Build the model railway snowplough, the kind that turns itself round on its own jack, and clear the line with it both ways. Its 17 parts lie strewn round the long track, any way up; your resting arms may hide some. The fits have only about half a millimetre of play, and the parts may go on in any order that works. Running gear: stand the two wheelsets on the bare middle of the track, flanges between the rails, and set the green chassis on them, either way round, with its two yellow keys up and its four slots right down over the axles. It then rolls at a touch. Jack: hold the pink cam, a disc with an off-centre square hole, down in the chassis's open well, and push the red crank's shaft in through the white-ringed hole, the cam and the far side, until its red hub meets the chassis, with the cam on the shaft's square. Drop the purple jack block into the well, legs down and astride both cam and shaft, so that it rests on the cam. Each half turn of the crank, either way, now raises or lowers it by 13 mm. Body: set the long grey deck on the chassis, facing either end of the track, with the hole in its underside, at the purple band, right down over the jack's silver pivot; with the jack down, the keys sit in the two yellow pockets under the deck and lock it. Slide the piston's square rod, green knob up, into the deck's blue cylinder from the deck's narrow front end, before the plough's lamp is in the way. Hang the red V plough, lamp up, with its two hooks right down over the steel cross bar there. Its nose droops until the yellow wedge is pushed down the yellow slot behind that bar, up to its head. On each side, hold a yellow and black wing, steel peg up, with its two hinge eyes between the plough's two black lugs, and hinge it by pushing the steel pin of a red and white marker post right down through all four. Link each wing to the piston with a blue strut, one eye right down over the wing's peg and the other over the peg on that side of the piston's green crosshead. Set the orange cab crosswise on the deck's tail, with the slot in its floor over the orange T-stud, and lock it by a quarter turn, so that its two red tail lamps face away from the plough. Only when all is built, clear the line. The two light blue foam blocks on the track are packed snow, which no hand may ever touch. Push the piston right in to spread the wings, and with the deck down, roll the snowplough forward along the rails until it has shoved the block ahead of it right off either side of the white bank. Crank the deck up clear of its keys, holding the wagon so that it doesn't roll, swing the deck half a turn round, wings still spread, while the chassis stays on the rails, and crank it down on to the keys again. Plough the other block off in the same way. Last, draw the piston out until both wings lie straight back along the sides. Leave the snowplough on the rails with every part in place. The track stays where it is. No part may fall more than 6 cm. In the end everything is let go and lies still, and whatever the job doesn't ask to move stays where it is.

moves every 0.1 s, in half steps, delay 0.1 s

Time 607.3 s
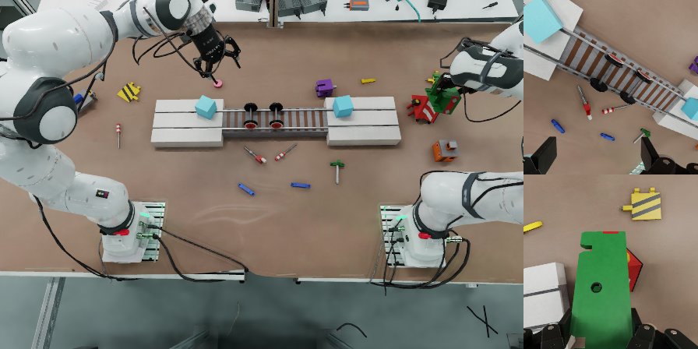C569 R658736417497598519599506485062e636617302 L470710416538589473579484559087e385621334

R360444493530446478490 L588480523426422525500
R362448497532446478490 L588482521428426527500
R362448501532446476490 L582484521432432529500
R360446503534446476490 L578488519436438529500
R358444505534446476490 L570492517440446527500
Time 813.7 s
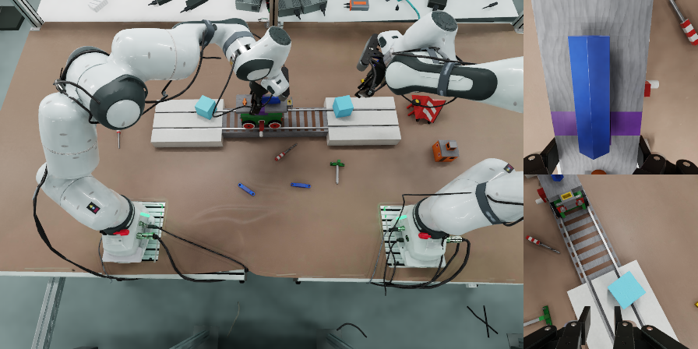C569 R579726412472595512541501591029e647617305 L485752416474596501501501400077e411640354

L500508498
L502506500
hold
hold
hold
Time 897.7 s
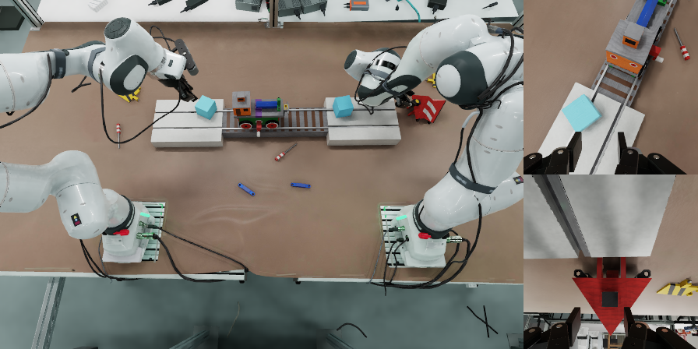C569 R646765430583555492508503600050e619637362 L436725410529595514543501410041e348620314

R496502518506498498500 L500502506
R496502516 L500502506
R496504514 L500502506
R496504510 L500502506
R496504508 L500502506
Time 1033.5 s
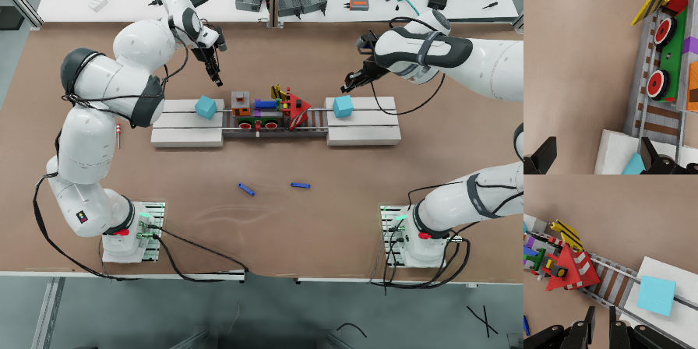C569 R570730417454589505581539545018e634616314 L451758450531593480526472408087e415643356

R542474476550416468500 L374498511486420524500
R536476480542424472500 L374498511488420524500
R526478486532440476500 L374496513488420522500
R518480490526450482500 L374496513490420522500
R506482496518468490500 L374494515490420522500
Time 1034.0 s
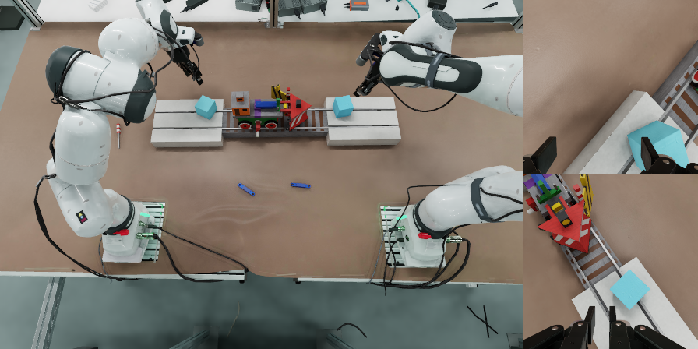C569 R579727413470595510551507586018e637616304 L426760451525596485570471434087e411640355

R498486498512482496500e502502482 L374494517492418522500
R494488502506492500500e500502488 L374494519492418520500
R494488504 L374494519494418518500
R494488506 L372494521494418518500
R494488506 L370494523496418516500
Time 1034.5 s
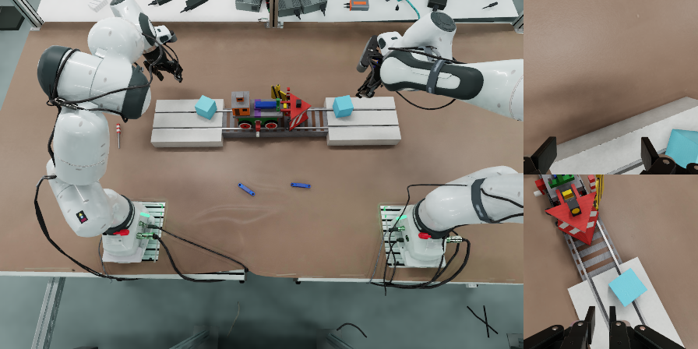C569 R580727411473596511541501591018e638617302 L401761451519598490595479478087e408638355

R494488506 L370498527496418516500
R494488506 L368504529498418516500
R494492506 L368510531498418516500
R494494504 L366518533498418516500
R496498504 L364524537500416516500
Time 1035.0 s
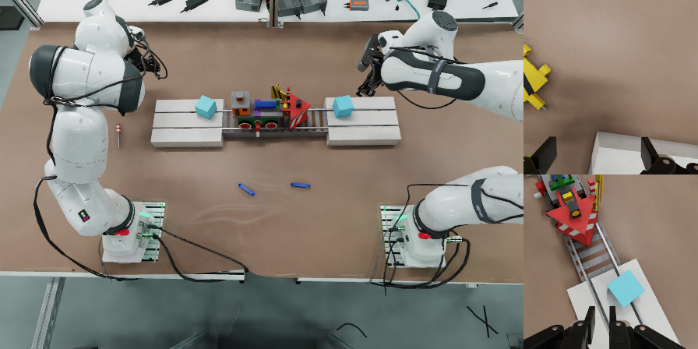C569 R580726412472595512541500591018e638617301 L377763451515599494595487527087e404638358

R496500502 L364528541502416516500
R496500502 L368530541502420514500
R496500502 L374532541502424514500
R496500502 L394536541504434512500
R496502502 L412542543504444510500
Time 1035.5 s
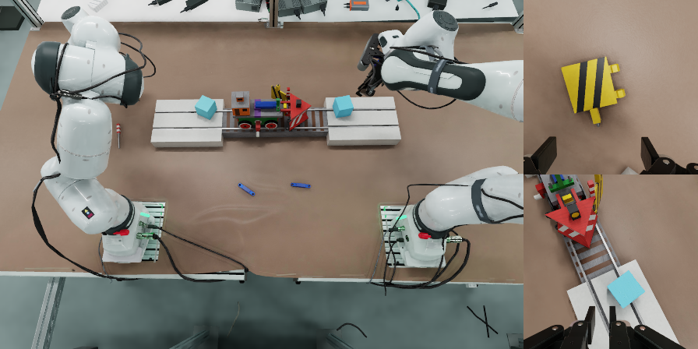C569 R580725412472595512541500591018e638617301 L354768452509600499572494569087e401642364

L446548545504464508500
L472554546504478506500
L488542546504488504500
L492526544504490504500
L492512542502492502500
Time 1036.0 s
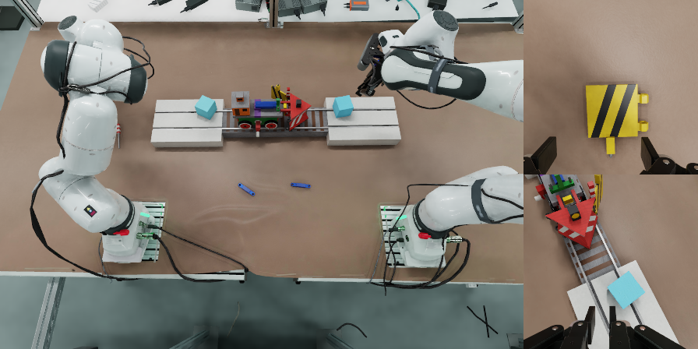C569 R580725412471595512541500591018e638617301 L346776452507600500560496580087e401647369

L492502542504492502500
L492500540504494502500
L492500538504494500500
L492502532
L496504524
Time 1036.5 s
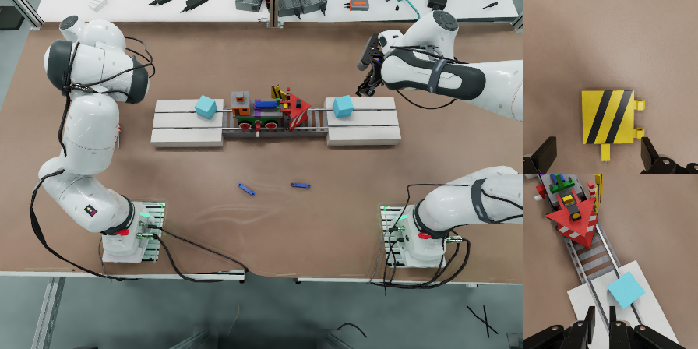C569 R580725412471595512541501591018e638617301 L345776455506600502558495581087e401649371

L500504512
L504502504
L504498498
L504496496
L502494496
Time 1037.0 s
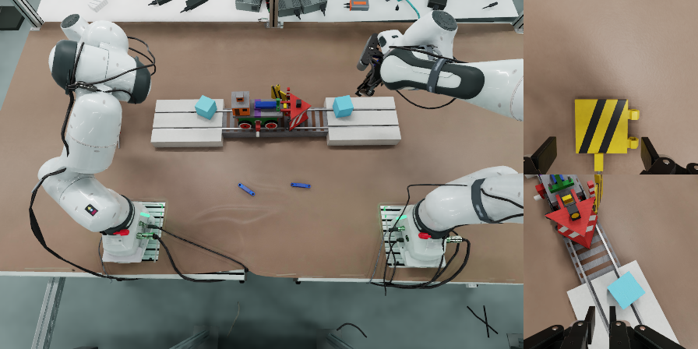C569 R579726412472595512541501591018e638617301 L345778458505600502557495582087e401651372

L502494496
L502494496
L500494496
L500494496
L500494496
L502494496
L502496496
L504496496
L504496496
L504498496
L502500496
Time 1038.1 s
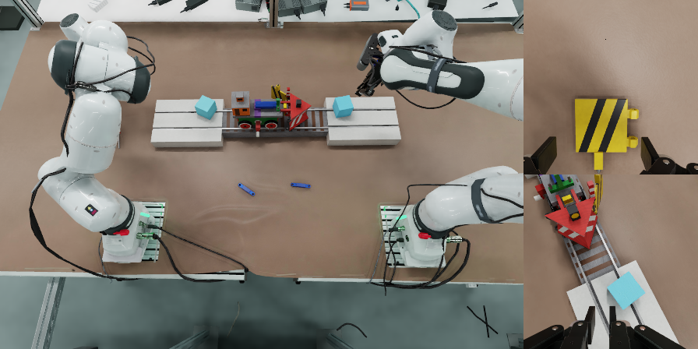C569 R579726412472595512541501591018e638617301 L345777458506600502557495582087e401651372

L502500496
hold
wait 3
L502516500
L502532500
L502546500
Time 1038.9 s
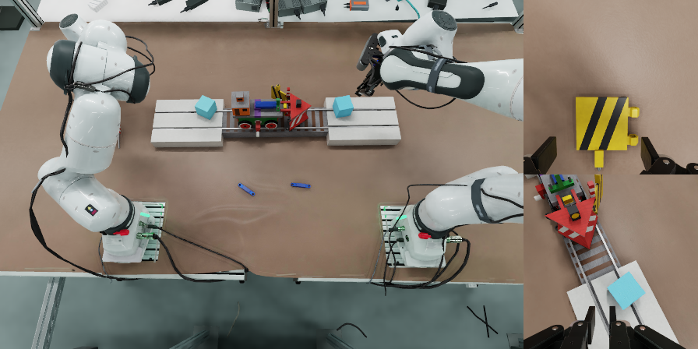C569 R579726412472595512541501591018e638617301 L345777457506600502557495582087e401651372

L498558504
L492560508
L486558512
L482546512
L480534514
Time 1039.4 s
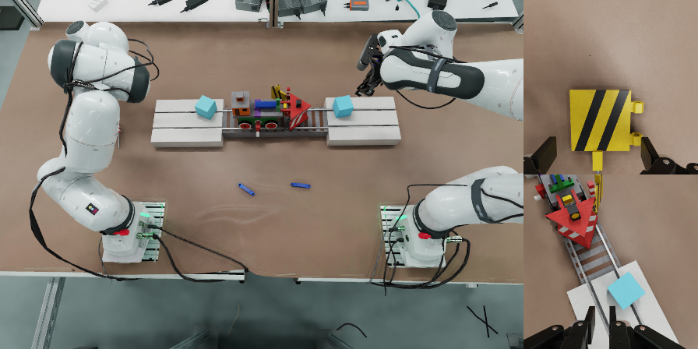C569 R579726412472595512541501591018e638617301 L348784456508600501557495582087e400652373

L482526516
L482520518
L484520518
L484518516
L488516514
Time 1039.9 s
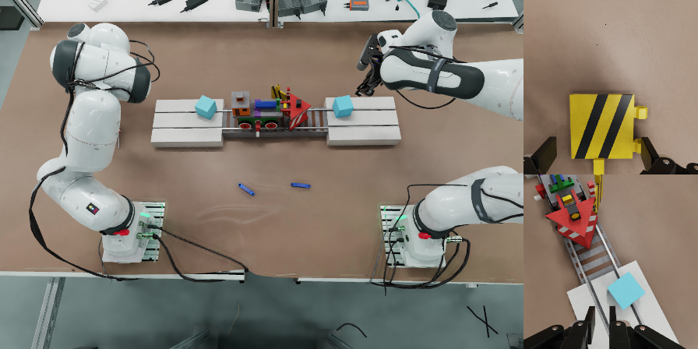C569 R579726412472595512541501591018e638617301 L347786456507600502557494582087e400654375

L492510510
L498504506
hold
L504494500
L504494498
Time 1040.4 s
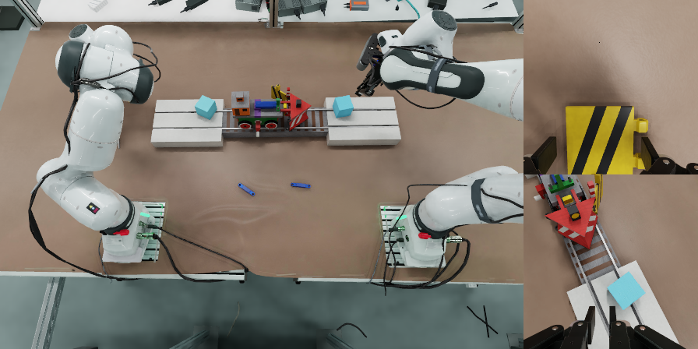C569 R579726412472595512541501591018e638617301 L345788458505600502557495582087e401657376

L502494496
L502494496
L502494496
L502494496
L502494496
L502494496
L502494496
L502496496
L502496494
L502498494
L502498494
L502500496
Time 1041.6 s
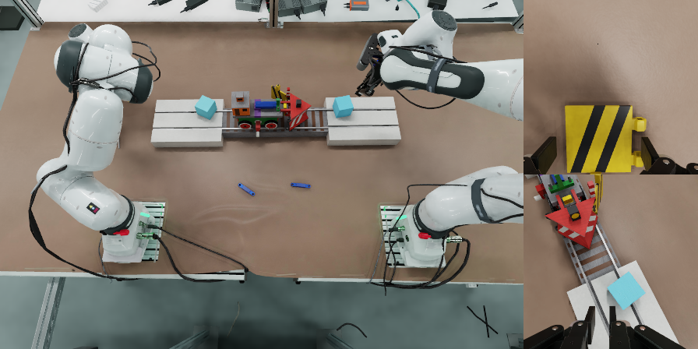C569 R579726412472595512541501591018e638617301 L346787458506600503557495582087e400656376

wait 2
L502506498
L502510498
L502512500
L502516500
L502514502
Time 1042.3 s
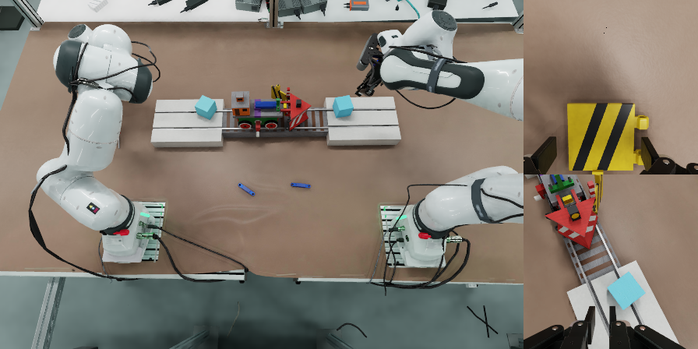C569 R579726412472595512541501591018e638617301 L346788457506600502557495582087e400656376

L500512504
L496512504
L496510506
L496510506
L496510506
L496510506
L494508506
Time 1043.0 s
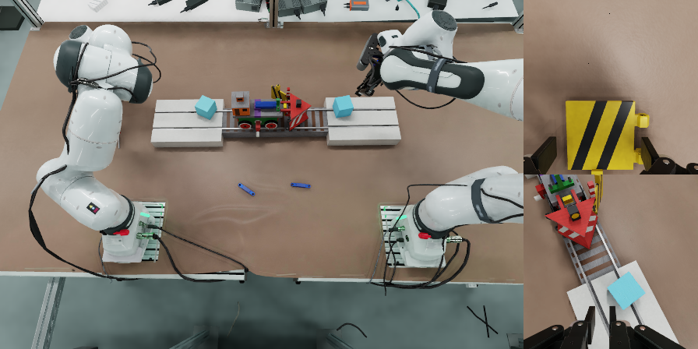C569 R579726412472595512541501591018e638617301 L347788457506600502557495582087e400656376

L496506504
L496504504
L496504504
L498504504
L498504504
L498502506
L500502506
L500500504
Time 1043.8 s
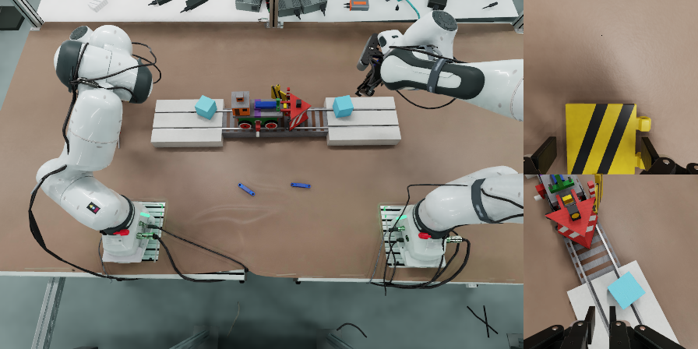C569 R579726412471595512541501591018e638617301 L346789457506600502557495582087e400656376

hold
hold
L500498498498500500460
L500498498498500500460
L500498498498500500460
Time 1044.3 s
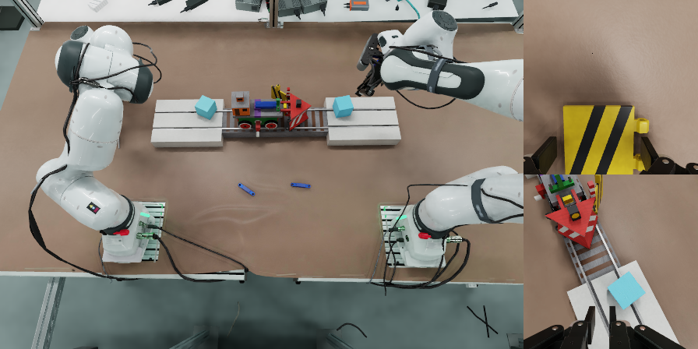C569 R579726412471595512541501591018e638617301 L346790458506600502557495582079e400657377

L500498498498500500460
L500500496498500500460
L500500496498500500460
hold
hold
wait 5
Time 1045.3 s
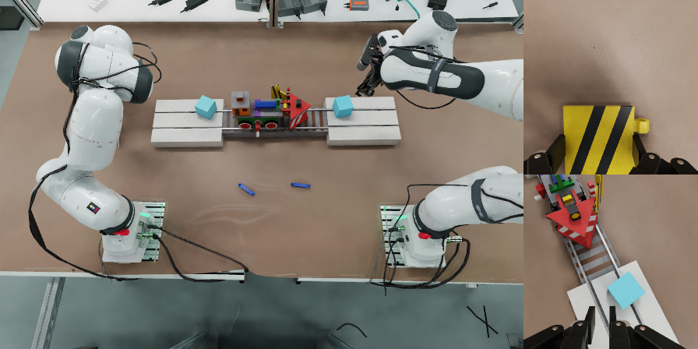C569 R579726412471595512541501591018e638617301 L346789458506600502557495582071e400657377

hold
R472484496508490498512 L500462498
R444470489514478496512 L502426498
R408450483524464494511 L524380494496498498490
R386436479530454492500 L556346489494496494490
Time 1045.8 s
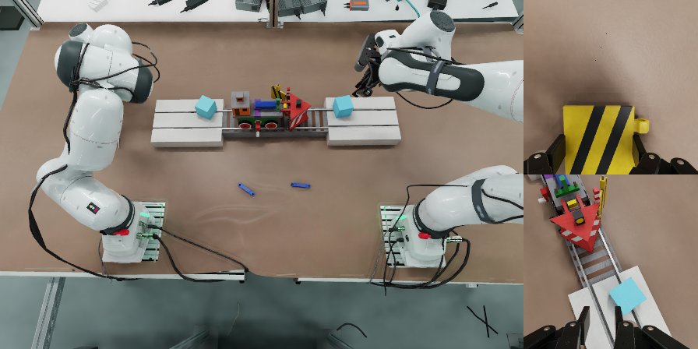C569 R575724411471595514537498593031e638617300 L344786457504600500558498581071e400655375

R376428479534448488500 L588330479492496490490
R374426481536446486500 L608330471492494488490
R376426485538446484500 L614338463490494486490
R374428489538446482500 L614348457490496486490
R374430491538448480500 L612354455488496486490
